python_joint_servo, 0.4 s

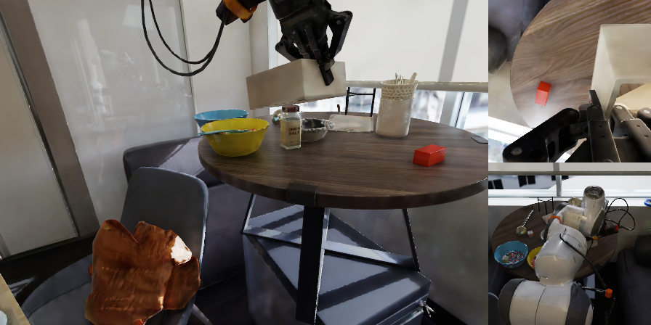R joints -8 3 -35 -103 7 134 -35, 518 -458 180, 37 -27 -89, 23 95 -19, 6. Camera 80 -604 206, 74 56 -36, 58 -81 -6
arm.servo_j([-0.143, 0.057, -0.606, -1.805, 0.121, 2.330, -0.606])
arm.gripper.move(0.006)

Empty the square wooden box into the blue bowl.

arm.servo_j([-0.059, -0.091, -0.503, -1.876, -0.287, 2.314, -0.535])
arm.gripper.move(0.000)
